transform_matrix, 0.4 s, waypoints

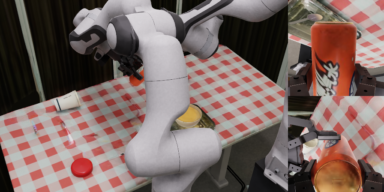R 492 27 256, 46 45 -77, -54 -54 -64, 51. L 529 65 207, -55 -53 -64, 70 -71 0, 51. Camera -538 626 1059, 69 -37 -63, -47 -88 0
right matrix: 0.700 -0.545 0.461 0.492 -0.714 -0.540 0.446 0.027 0.006 -0.641 -0.767 0.256; gripper: 0.051
left matrix: 0.460 0.699 -0.547 0.529 0.451 -0.715 -0.534 0.065 -0.764 -0.001 -0.645 0.207; gripper: 0.051

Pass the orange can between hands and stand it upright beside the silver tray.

right matrix: 0.700 -0.546 0.461 0.490 -0.714 -0.537 0.448 0.027 0.003 -0.643 -0.766 0.258; gripper: 0.011
left matrix: 0.459 0.696 -0.552 0.529 0.448 -0.718 -0.532 0.065 -0.767 -0.003 -0.642 0.207; gripper: 0.085
